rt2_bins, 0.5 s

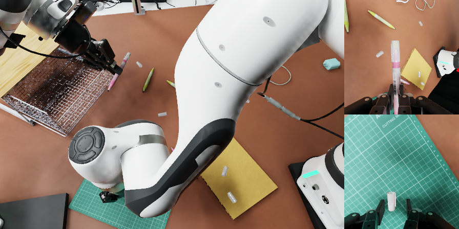R 44 68 26, 0 -3 -100, 47 -88 2, 40. L 330 57 247, -30 -64 -71, -30 -64 71, 12. Camera -133 -55 716, 53 -5 -85, -13 -99 -3

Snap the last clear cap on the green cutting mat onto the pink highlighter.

0 128 128 125 128 128 128 141 128 128 128 128 128 128 254
